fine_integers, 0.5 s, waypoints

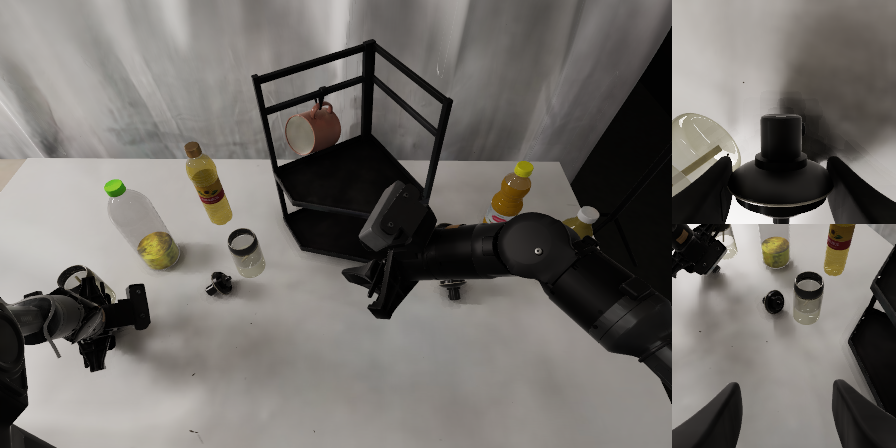R 280 -8 288, 31 72 -61, 92 -40 0, 52. L 279 484 29, 29 37 -88, -87 -28 -40, 55. Camera 2 1 717, 62 5 -79, 5 -100 -3
27957,-779,28773,-20556,-13428,-10035,5212,27864,48405,2918,-21880,15087,-424,5508

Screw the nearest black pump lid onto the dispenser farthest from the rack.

28923,1366,27503,-19806,-14214,-9501,5338,27427,47228,6578,-21799,15053,-791,4974
